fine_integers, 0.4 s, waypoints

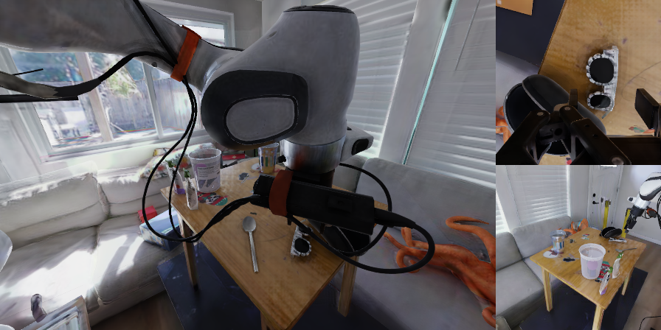R 502 -242 91, 26 9 -96, -34 94 0, 60. Camera 200 -388 357, 64 66 -38, 71 -70 -3
50212,-24229,9123,-4910,28215,642,6044

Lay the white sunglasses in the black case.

51143,-23337,1081,-4227,28026,605,5996
